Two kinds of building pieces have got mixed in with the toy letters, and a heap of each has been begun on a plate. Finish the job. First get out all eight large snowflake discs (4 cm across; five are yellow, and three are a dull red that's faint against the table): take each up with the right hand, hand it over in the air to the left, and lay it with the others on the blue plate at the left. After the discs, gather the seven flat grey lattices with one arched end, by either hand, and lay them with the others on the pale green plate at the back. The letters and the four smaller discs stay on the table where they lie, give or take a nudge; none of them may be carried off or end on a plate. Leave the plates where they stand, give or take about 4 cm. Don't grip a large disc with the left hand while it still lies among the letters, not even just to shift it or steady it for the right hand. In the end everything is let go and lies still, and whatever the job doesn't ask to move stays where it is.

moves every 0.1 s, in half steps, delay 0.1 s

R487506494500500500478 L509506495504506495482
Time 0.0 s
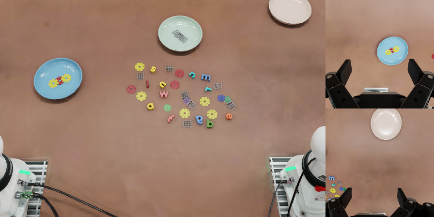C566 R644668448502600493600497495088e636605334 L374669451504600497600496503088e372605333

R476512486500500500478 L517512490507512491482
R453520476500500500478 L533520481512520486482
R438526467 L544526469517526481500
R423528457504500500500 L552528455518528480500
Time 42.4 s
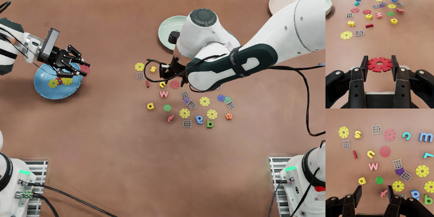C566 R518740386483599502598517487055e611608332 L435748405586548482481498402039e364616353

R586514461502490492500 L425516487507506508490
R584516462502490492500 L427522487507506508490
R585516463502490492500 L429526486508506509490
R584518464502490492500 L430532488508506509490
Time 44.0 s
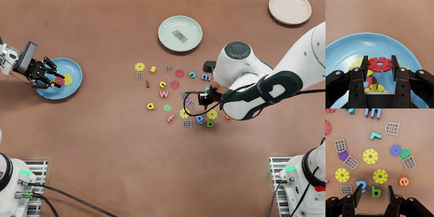C566 R556758368498600499600502496055e617604323 L406765402578560483481498402039e351620354

R507514508502494496500 L493522504503506501490
R505518509502496496500 L493522504503506501490
R504520507 L496520505504506502490e473520509
R499518505 L497516506504504502490e475516505
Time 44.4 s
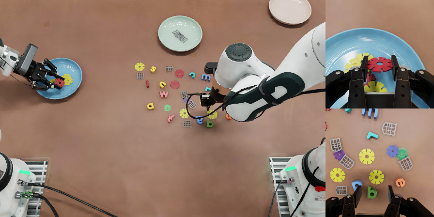C566 R558759368499600499600501498055e618604323 L405767401577561483480498402039e348622355

R496514505 L497510506
R492512507 L498506504
R491508508 L497506502
R491508508 L499504503
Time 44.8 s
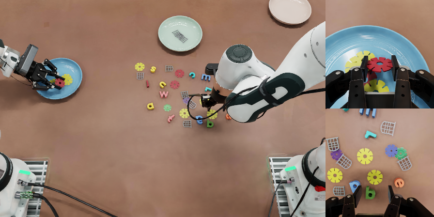C566 R559760368499600499600500498055e617604324 L405768402577561484480500402039e346623356

R491508508 L499504503
R492508507 L499504503
R492506507 L498504504
R492504507 L498502504
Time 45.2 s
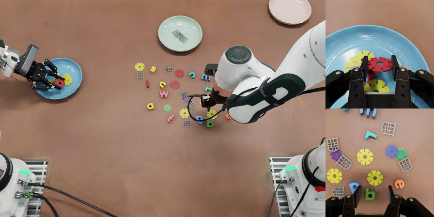C566 R558761368500600500600500499055e617604325 L405769402577562483478500402039e346623356

R493500504
R495500503
hold
hold
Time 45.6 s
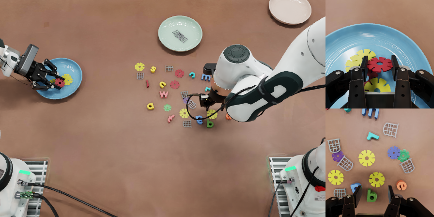C566 R557762369499600500600501499055e616605326 L404769402577562483479500402039e345623356

R503498498
R503498498
R503498498
R503498498
R503498498
R503498498
R503498498
R503498498
R503498498
R503498498
R503498498
R503498498
R503518498 L502498499500500500514
R502536499 L502498499500500500514
R500548500 L502498499500500500514
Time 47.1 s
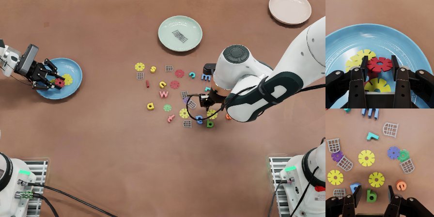C566 R558762369500600500600500499055e616605327 L404769402577562483479500402041e345624356

R495546499 L502498499500500500510e484504496
R488548495 L502498499e478506494
R484544496 L499500498
R481540500 L496506498
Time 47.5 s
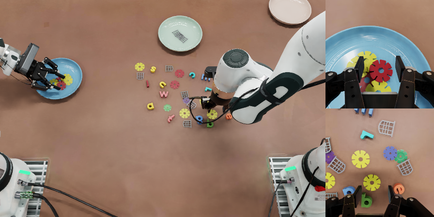C566 R560767369502600500600498499055e615607331 L405768403577562483478500402053e345623355

R479536501 L499510494
R479534503 L501510495
R479532503 L503506498e477512500
R479530503 Le475512496
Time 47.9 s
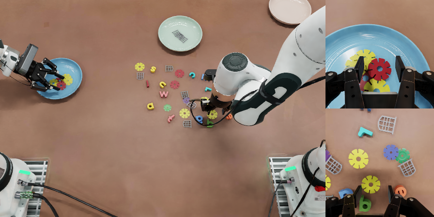C566 R560770369502600500600498499055e613609335 L404769402577562483479499402053e343624355

R480524502
R480518502
R481514504
R481512504
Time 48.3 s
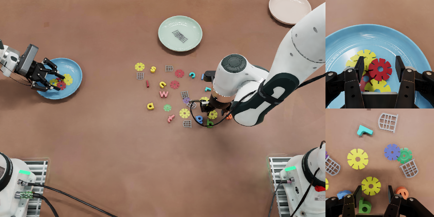C566 R560772369502600500600498499055e612610337 L404769402577561483479500402053e340625354

R481514504
R485518502
R491516501
R494512501
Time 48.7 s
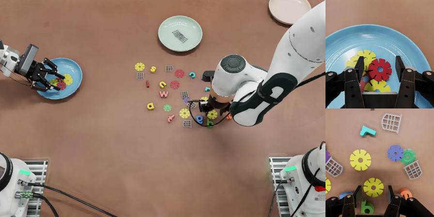C566 R558773369500600500600500499055e611611338 L405769402577561483479500402053e339625354

R494506501
R494504501
R494502501
R496502500
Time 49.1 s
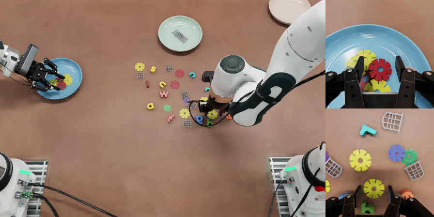C566 R558774369500600500600500499055e610611339 L405769402577562483479500402053e339625354

hold
hold
hold
hold
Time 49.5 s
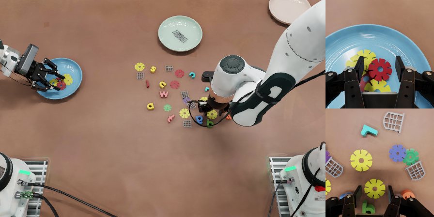C566 R558775369500600500600500499055e610612339 L405769402577562483479500402053e339625354

hold
hold
hold
R500500500
R500502500
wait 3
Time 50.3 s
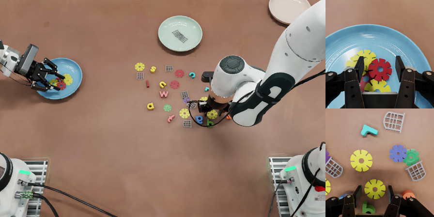C566 R558775369500600500600500499055e610612340 L405769402577562483479500402053e339625354

hold
R500502500500500500460
R500500500500500500460
R500500500500500500460
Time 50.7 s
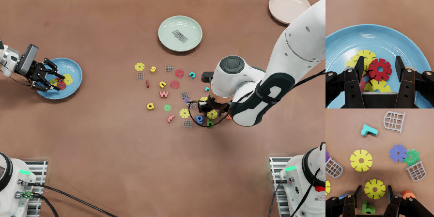C566 R558775369500600500600500499047e609612340 L405769402577562483479500402053e339625354

R500500500
hold
hold
R500498500500500500514
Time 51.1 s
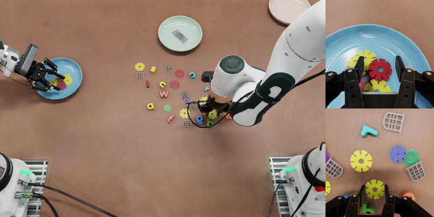C566 R558775369500600500600500499040e610612340 L405769402577562483479500402053e339625354

R500500500500500500506
R500502500500500500506
hold
hold
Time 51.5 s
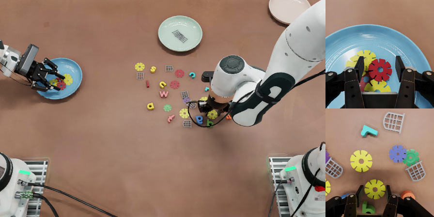C566 R558775369500600500600500499047e610612340 L405769402577562483479500402053e339625354

R500500500500500500460
R500500500500500500460
R500500500500500500460
R499502498500500500460
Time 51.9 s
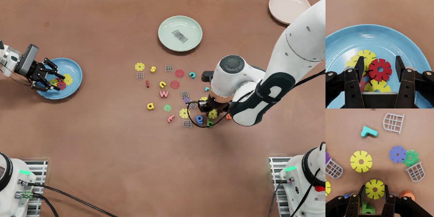C566 R558775370500600500600500499040e610612339 L405769402577562483479500402053e339625354

R500502500500500500460
R500502500500500500460
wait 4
R498484501 L500486500
R497466502 L502472499
R481444507 L509452499e502472468
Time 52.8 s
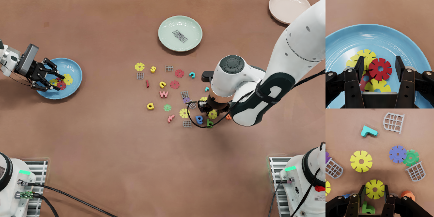C566 R558775370500600500600500499040e610612340 L404769403577562483479500402053e340625354

R470422513501502502490 L516432500500500496500e508462458
R459412524501502502490 L530424499498500492517
R451410531502502503490 L536424497498500489517
R445420533502502503490 L546434499498498489517
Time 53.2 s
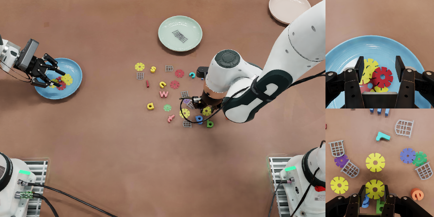C566 R550768372497600500600503497040e611610337 L407761403576562482478499403059e342621351

R441430530501502506490 L557442501499496487500
R437440531500504507490 L568448504498494485500
R433446528498504508490 L572450508498494485500
R428450528497504506490 L573454510499494482500
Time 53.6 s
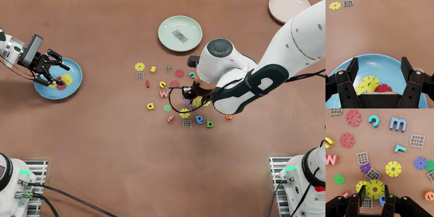C566 R539760377493600503600508495040e612609334 L415755402578560480476499403070e345618348

R423456527495504508490 L575454513499494482500e491504501
R417462524495504508490 L575456513499494482500
R413468521493506509490 L579458516499494482500
R409472519492508510490 L578462519499494482500
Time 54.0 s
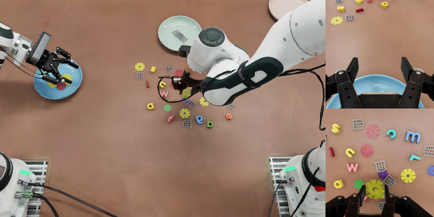C566 R528753384488599506599512494040e611610335 L425750401580556479476499403070e347617348

R407472520492508510490 L580464522499492482500
R406472521492508510490 L583466523499492482500
R406470521493508509490 L587468525499492482500
R406470521493508509490 L590470526498492480500
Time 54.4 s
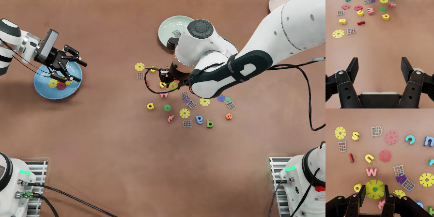C566 R517749388483598506598517491040e608612338 L433746401582553478475499403070e349616348

R407468523493508509490 L592468529498492480500
R408468525493506509490 L594466533498492478500
R410468528493506509490 L594462537498490478500
R408468529495506508490 L595460539497490476500
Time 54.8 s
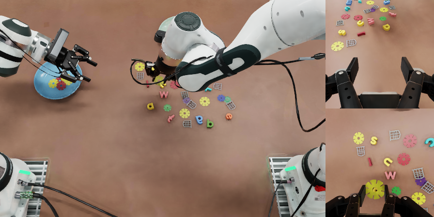C566 R502745393477597507597523488040e603616342 L445744400583550477474499403070e351617351

R407466527495508508490 L593458540497490476500
R406464526495508508490 L592456538497490476500
R406462526495506508490 L592454538496490477500
R410462525495506508490 L590452538496490477500
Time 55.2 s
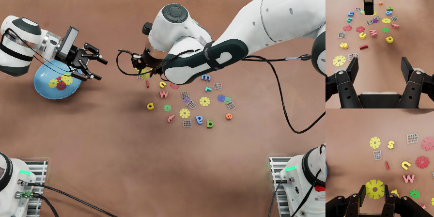C566 R491741397473596507595527485040e599619345 L454741399585547477474499403070e351619353

R419462525495504508490 L582452537497490479500
R434468518496504505490 L571456537498490480500
R445470514495504503490 L559458537498490480500e473536530
R454472509 L552460537496490481500e472536528
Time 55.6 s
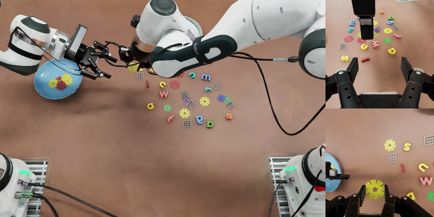C566 R479737401469595508593532482040e595624348 L464737399587543476474499403070e353620356

R461472505497502502490 L546462538496490481500
R467472503 L541462538496488481500
R472476500 L540464539497488483500
R478476499496500500490 L537464539497488483500
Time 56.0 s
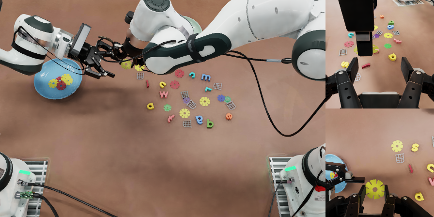C566 R473734404467594509592534481040e593626349 L468735399588541476474499403070e353621357

R480476498 L536464537498490485500
R480474498497502502490 L535464535498490485500
R476472498 L538462533497490483500
R477476497 L536464530497492483500
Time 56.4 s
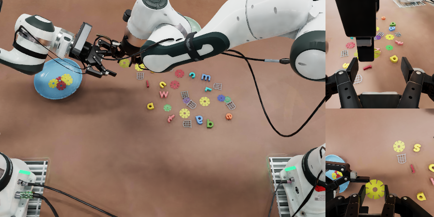C566 R472733404467594509592534480040e592627349 L469734400588541477475499403070e353621357

R481478495 L533466529497492483500
R482480497 L532466527497492483500
R485482498 L532468527497492483500
R486482496 L532468527498492485500
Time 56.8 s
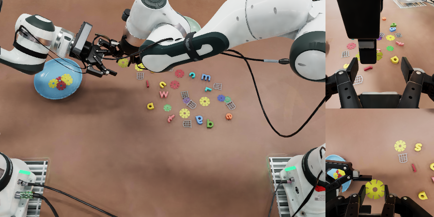C566 R471732404467594509592534480040e592627349 L470733400589541477475499403070e353621357

R486482496 L532468527498492485500
R488486495 L528472523498494485500
R494492494 L515484521498494489500
R500500493 L501496518500496493500
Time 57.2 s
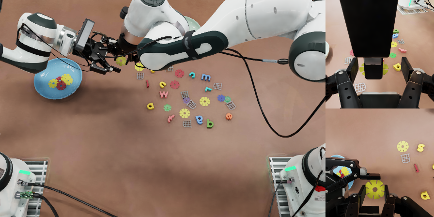C566 R469730405466594509592535480040e591627349 L474730402591536478477499403070e352623358

R503502494 L494502510
R503502494 L492502502
R504500495 L490502499
R502500496 L492502498
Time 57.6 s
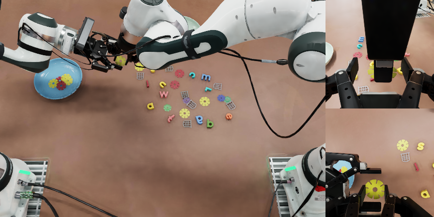C566 R469730404467594508592534479040e591627349 L475729404592533480479500402070e350625360

R502500496 L494502494
R503500498 L496502493
L496502493
L496502493
R503500498 L496502493
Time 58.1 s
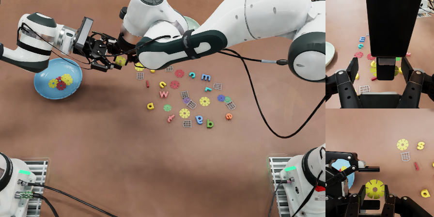C566 R469730404467594508592534479040e591627349 L474729404592533480479500402070e349626360

R503500498 L496502493
R504500500 L497500495
R504500500 L495500496
L496500498
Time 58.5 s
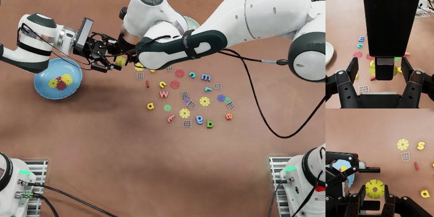C566 R469730404467594507592534480040e591627349 L474729404592533480479500402070e349625360

L496500498
hold
hold
hold
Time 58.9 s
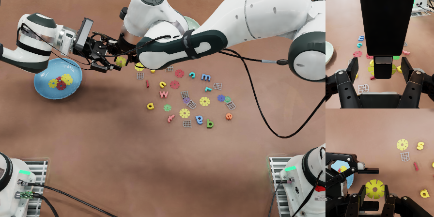C566 R469730404467594507592534480040e591627349 L474730403592534480479501402070e350625360

hold
hold
hold
hold
L501500502497500499460
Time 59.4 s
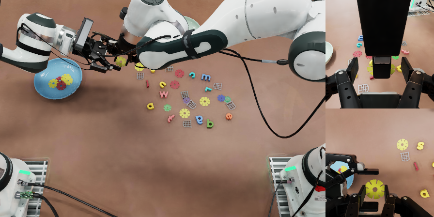C566 R469730404467594507592534480040e591627349 L473729403592535480478501402070e350624359

L501500502497500499460
L501500502497500499460
L502498503497500499460
L503498505500498500460
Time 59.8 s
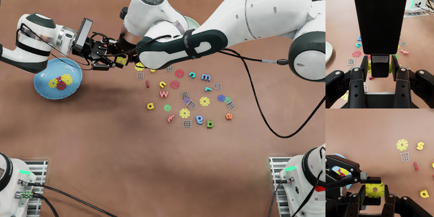C566 R469730404467594507592534480040e591627349 L473730403592534479478500402040e350624359

L503498505500498500460
L503498505500498500460
L503498505
L503500505
L503500505
L503500505
R497498499500500500515 L501500506
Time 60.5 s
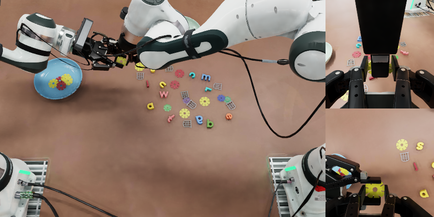C566 R470730404467594507592534480040e591627349 L473729403592534479478500402040e350624359

R497500499500500500515 L500500504
R497500499500500500515 L500502504
R497500499500500500510
L503498498
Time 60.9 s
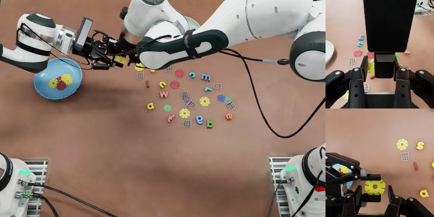C566 R469729403466594507592534480055e592627349 L473730404592535481479500402040e350624359

R499504503 L504498495
R502504503 L504498495
R501504502 L502500496
R501504502
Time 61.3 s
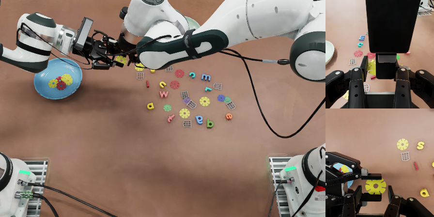C566 R469729403466594507592534480055e592627348 L474729404592535481479500402040e350624359

R499504503
R500504504
R509502504 L487510498
R518500503 L473522502
R530504508500498496500 L450534506499502503490
R540508516499496494500 L431544509500502504490
R543512526499494491500 L416546508501504506490
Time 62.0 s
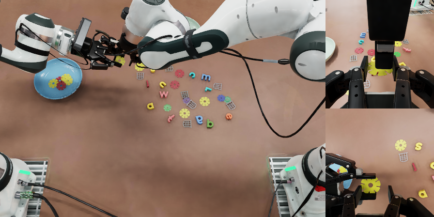C566 R471731404467594507592533480055e592627349 L470732405592536482481499402040e349625359

R543518530498492489500 L409544507502506508490
R538524533499490487500 L405540505503506510490
R529528534496490486500 L404536503503506510490
R519532535496488486500 L403534502504506511490
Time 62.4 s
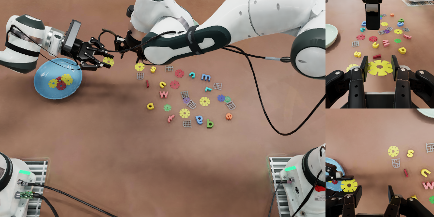C566 R478733409472596507594529482055e593627350 L459738408590539483481499402040e346625359

R508536542497488488500 L402532500503506512490
R501544546497488488500 L400532499504508514490
R499550549497490488500 L398530497505508516490
R497552550499490487500 L398528500503508517490
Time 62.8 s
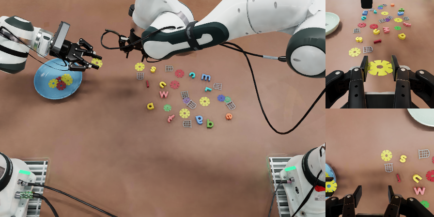C566 R482737412478597504596522485055e592630352 L446744411589542483481500402040e343626357

R496552551501488486500 L397526503503506517490
R496552551501488486500 L397526503503506517490
R493552551502488485500 L397528503503506517490
R492554549502488485500 L399530502503508517490
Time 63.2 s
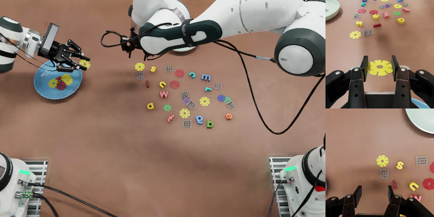C566 R483744417483599501598517488055e589636356 L433749413586548484482500402040e341625356

R491556547502488485500 L402534503503508517490
R492558545502488485500 L404538503503506517490
R493558544502490485500 L410540502502506515490
R492546537505492488500 L433528498500506512490
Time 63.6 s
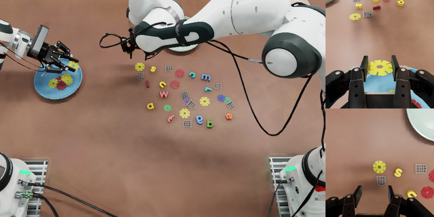C566 R484750421490599499599510492055e585643359 L420755415583553485481501402040e339626355

R493542535505492488500 L444532496500506512490
R495538531505492488500 L456534496501508509490
R496536528503492489500 L459538497501508509490
R496532525504492491500 L467536499501506509490
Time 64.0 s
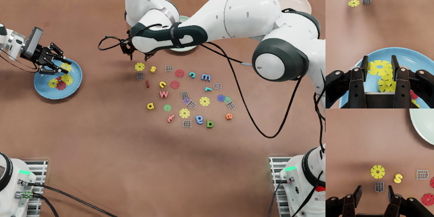C566 R484756423494600499600506495055e582650360 L412759415581557485481500402040e338626355

R496530525504492491500 L477538500500506507490
R497528523505494492500 L484540500501506506490
R499524522505494492500 L488540500501506506490
R498522520505494492500 L490540499501506506490
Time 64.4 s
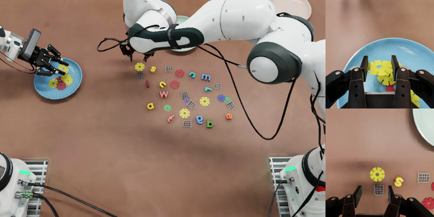C566 R483758424496600498600504496055e581653361 L409762415580559485481500402040e338627355

R500522519504494491500 L489538497501508506490
R500522519505494492500 L487538498501508506490
R500522519505496492500 L488536500501506506490
R500520519505496492500 L490530499500506504490
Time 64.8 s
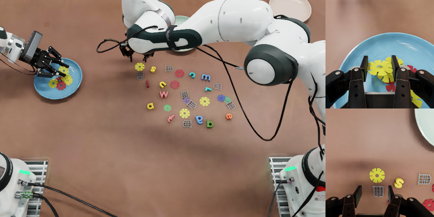C566 R483760425497600498600503497055e580656361 L409765415579560485481500402040e337629357

R501516518505496492500 L492524498502506503490
R501512518506496494500 L492520498502508503490
R501510518506496494500 L492518498502508503490
R503510517504496495500 L491516496502508503490
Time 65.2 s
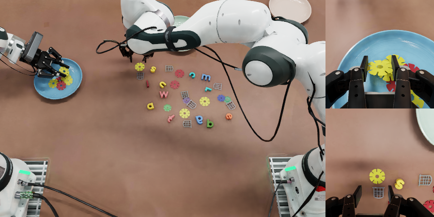C566 R483761425498600498600502498055e579657361 L408767416579560485481499402040e337630358

R499510514 L491516496502506503490
R497508511 L494514497
R495504508 L496510498
R497500502 L500506500
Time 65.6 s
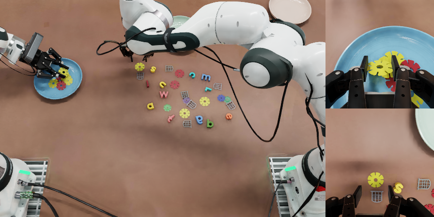C566 R484763427500600499600500499055e578660361 L407768415577561483479500402040e337631358

R499496498
R501494497
R502494496
R502496496
